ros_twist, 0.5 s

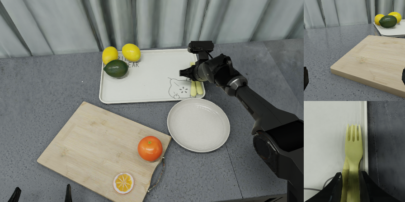R 567 -169 26, 61 0 -79, -1 -100 -1, 17. L 182 284 73, 99 2 -12, 1 -100 -8, 106. Camera 16 40 638, 59 -5 -81, -8 -100 0

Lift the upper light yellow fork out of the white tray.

right_twist: {linear: {x: 0.000, y: 0.001, z: 0.000}, angular: {x: 0.00, y: 0.00, z: 0.00}}
right_gripper: {position: 0.016}
left_twist: {linear: {x: 0.000, y: 0.000, z: 0.000}, angular: {x: 0.00, y: 0.00, z: 0.00}}
left_gripper: {position: 0.106}
